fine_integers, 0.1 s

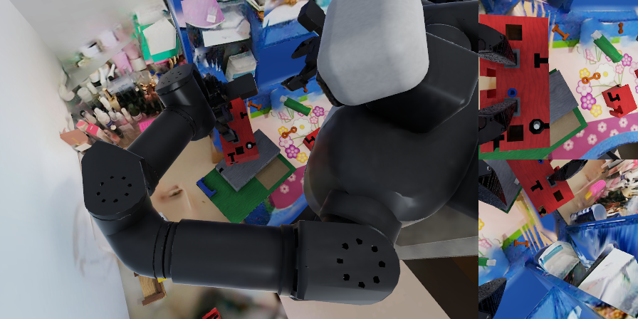R 269 -227 262, 57 8 -81, 17 -98 3, 92. L 334 -32 175, -22 -25 -94, -70 72 -3, 52. Camera 111 304 1000, 17 -30 -94, -86 -51 0
26918,-22665,26202,-29526,-2715,-9463,9240,33380,-3216,17517,10602,-26254,2164,5155

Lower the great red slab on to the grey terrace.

26918,-22665,26202,-29526,-2715,-9463,9240,31785,-3002,17790,7180,-27321,1635,1106
